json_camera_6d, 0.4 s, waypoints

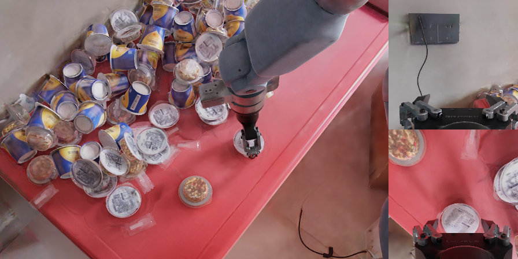R 127 30 989, 14 48 87, -12 -86 50, 80. L -400 188 656, -57 -53 63, 80 -51 30, 104. Camera 892, 0 -51 -86
{"right": {"position": [0.127, 0.030, 0.989], "rotation": [-0.983, 0.175, 0.056, -0.124, -0.858, 0.498], "gripper": 0.080}, "left": {"position": [-0.400, 0.188, 0.656], "rotation": [-0.165, -0.680, -0.715, 0.805, -0.512, 0.301], "gripper": 0.104}}

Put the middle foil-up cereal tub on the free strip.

{"right": {"position": [0.129, 0.032, 0.993], "rotation": [-0.983, 0.175, 0.063, -0.121, -0.859, 0.498], "gripper": 0.068}, "left": {"position": [-0.400, 0.188, 0.656], "rotation": [-0.165, -0.680, -0.715, 0.805, -0.512, 0.301], "gripper": 0.104}}
